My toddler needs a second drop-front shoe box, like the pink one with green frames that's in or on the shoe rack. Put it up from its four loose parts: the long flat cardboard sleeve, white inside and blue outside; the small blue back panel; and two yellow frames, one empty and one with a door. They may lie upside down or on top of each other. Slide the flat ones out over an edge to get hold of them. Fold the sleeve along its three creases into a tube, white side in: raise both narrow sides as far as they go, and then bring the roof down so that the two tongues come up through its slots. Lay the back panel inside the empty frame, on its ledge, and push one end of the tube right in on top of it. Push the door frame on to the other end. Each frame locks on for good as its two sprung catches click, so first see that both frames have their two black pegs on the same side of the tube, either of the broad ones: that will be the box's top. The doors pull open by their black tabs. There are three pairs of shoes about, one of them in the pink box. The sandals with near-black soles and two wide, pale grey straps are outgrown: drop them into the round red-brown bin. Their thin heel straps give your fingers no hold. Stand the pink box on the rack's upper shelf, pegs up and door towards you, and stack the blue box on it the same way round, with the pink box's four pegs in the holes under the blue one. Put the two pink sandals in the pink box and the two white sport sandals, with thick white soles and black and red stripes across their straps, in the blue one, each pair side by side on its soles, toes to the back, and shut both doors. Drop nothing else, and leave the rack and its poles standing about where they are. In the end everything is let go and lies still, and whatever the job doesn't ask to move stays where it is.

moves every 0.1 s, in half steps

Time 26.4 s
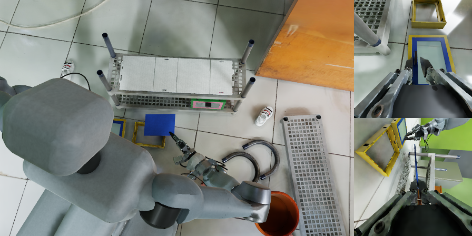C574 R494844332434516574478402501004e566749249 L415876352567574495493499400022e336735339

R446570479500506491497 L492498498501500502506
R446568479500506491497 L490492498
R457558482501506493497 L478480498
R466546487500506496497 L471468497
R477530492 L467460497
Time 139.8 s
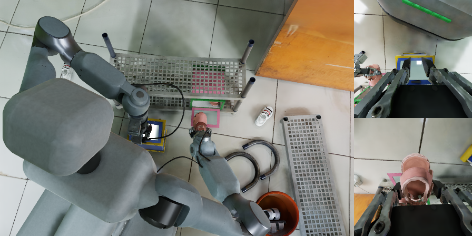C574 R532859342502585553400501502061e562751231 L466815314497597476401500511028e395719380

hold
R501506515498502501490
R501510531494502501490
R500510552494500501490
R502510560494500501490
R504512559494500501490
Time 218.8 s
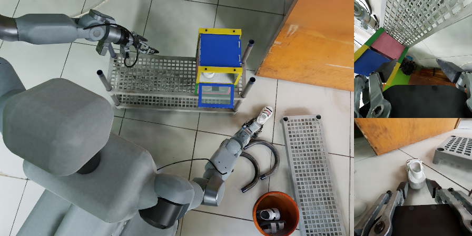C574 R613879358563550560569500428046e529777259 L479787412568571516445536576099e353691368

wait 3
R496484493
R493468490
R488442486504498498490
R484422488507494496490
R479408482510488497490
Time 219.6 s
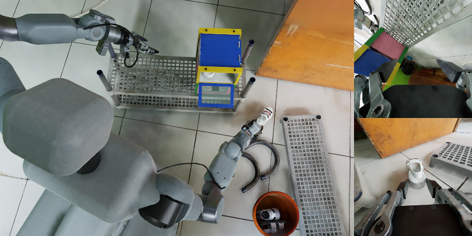C574 R610869353561550561571500429046e528777243 L479787412568571516445536576099e353691368

R474402477512486496490
R471394475515484494490
R465394473515482494490
R466396470515482494490
R464394471515482494490
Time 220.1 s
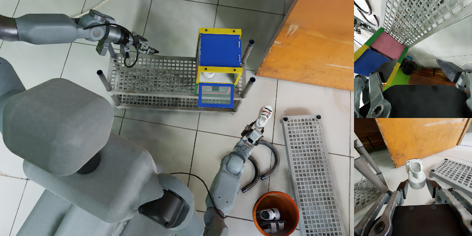C574 R603845344553540574580504440046e530770217 L479787412568571516445536576099e353691368

R460396472513482495490
R460396472513482495490e492458421
R459396474513482495490e488458427
R458396472513482495490
R456396473515484494490
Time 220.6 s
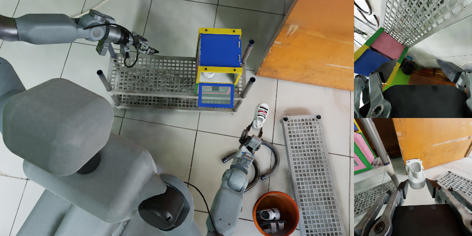C574 R593822336542530586589506454046e529758198 L479787412568571516445536576099e353691368

R455398474513484495490
R451402476512484496490
R454398477513484495490
R448400478513482495490e483450450
R448402475512482493490e479450452
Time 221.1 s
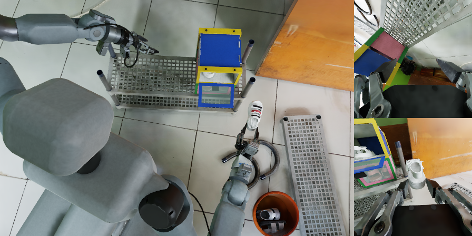C574 R581798330530519593595507468046e528745184 L479787412568571516445536576099e353691368

R442406481513484495490
R435414485512484496490
R420428499512482496490
R410440510513482495490
R408458524512484496490
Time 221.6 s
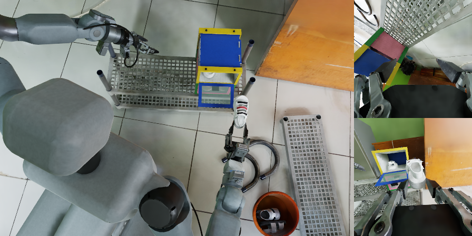C574 R563782328516509598598505483046e524737177 L479787412568571516445536576099e353691368

R412470535508486498490
R440476541506492499490e488528511
R464482542e489534517
R481488533
R486488525
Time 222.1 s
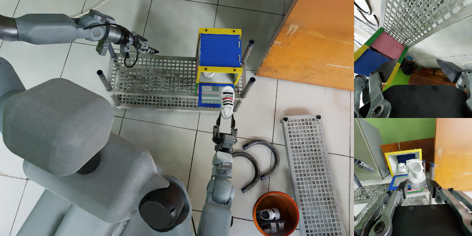C574 R552779337512506599599505488046e522742180 L479787412568571516445536576099e353691368

R493490513
R497492506
R496494502
R496494502
R498494501
R498494501
R498494501
R498494501
R498494501
R499496503
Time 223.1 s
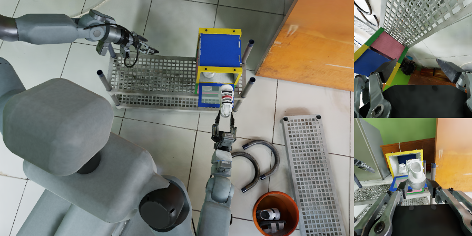C574 R551778338512506599599505488046e523743181 L479787412568571516445536576099e353691368

hold
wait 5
R501500515494500501490
R501500531488502502490
R499492548485502501490
R498490556484502500490
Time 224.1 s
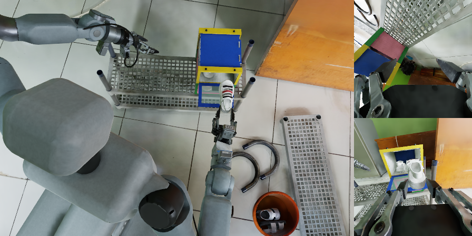C574 R552779344514516598599505485046e527746184 L479787412568571516445536576099e353691368

R498488560484500500490
R498490560484500500490
R499494562484500500490
R497496563482498500490
R499496562482498500490
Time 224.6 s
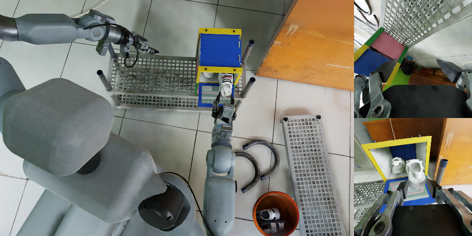C574 R552780359514533593599503484046e537754198 L479787412568571516445536576099e353691368

R501494561486500499490e533538575
R502498558488500499490e532532573
R501502556488500502490
R503504553488500499490
R503502553491500500490e543504568
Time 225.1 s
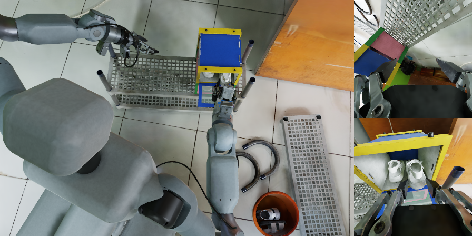C574 R552780373514544589599501484046e544762216 L479787412568571516445536576099e353691368

R503506548489500501490e548494565
R507506546488498499490
R503508535493500499490
R505510522
R501512511497500499490e538472512
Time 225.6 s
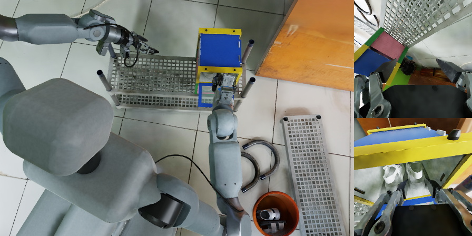C574 R552782381513549586599501484046e550762228 L479787412568571516445536576099e353691368

R504510507e549460508
R506504503496500497514
R500506500498500501511
R502502499500500500509
R501504497
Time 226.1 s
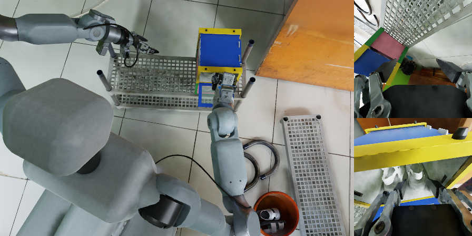C574 R553782382514550586599500484055e555758229 L479787412568571516445536576099e353691368

R501504497
R501504497
R502504499
R502504499
R501504497
R502504499
R502504499
R502504499
R502504499
R502504499
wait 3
R500500487
R499498473
R499492455506498499500e529446444
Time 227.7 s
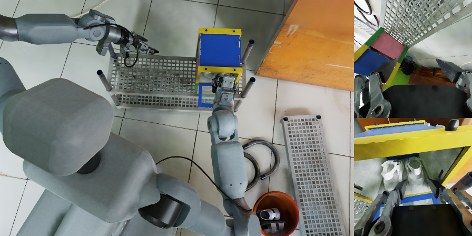C574 R553782379514549586599500484055e556755224 L479787412568571516445536576099e353691368

R495488444512498498500e533428426
R492492430517496498500
R484490423522494499500
R488496414523494497500
R484502411523494497500
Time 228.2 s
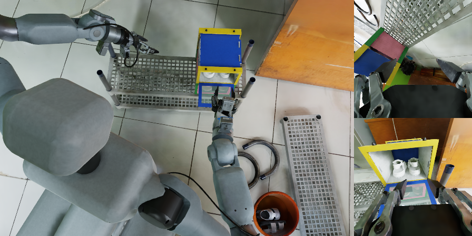C574 R551778361511530595599500488055e559736204 L479787412568571516445536576099e353691368

R483512409517494498500
R484518411513494500500e481442440
R483526421512496498495e471468450
R490536426511498499495
R491552448507498501500
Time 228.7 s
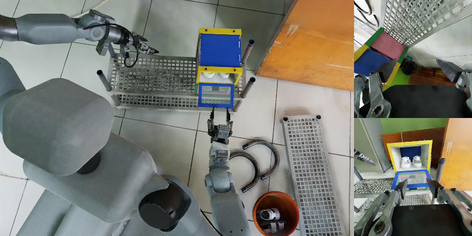C574 R547783342507517598600500493052e555725191 L479787412568571516445536576099e353691368

R493566465504500500500
R492570484504500500500e451562490
R494570497503498501500e453566498
R498552510503498501500
R499536519502496499500
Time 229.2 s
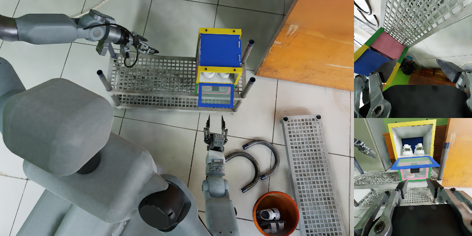C574 R544798340504514599600500495051e546737190 L479787412568571516445536576099e353691368

R497520520
R500514513500498500500
R499508507
hold
hold
